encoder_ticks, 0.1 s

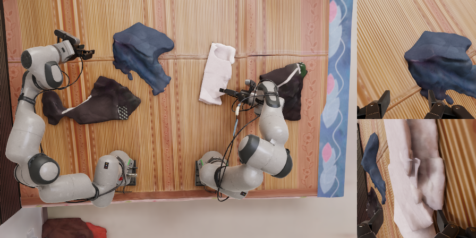R joints -27 27 -3 -134 64 115 -69, 437 -330 54, 21 81 -55, -17 -52 -84, 86. L joints 79 41 -69 -110 12 134 33, 641 396 222, 25 -44 -86, -43 -85 31, 64. Camera 460 -15 1603, -12 -4 -99, 1 -100 4
1740,2356,2008,526,2781,3356,1263,86,2949,2519,1263,792,2184,3571,2421,64

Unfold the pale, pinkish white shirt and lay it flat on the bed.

1746,2352,2013,521,2789,3368,1255,86,2949,2519,1263,792,2184,3571,2421,64
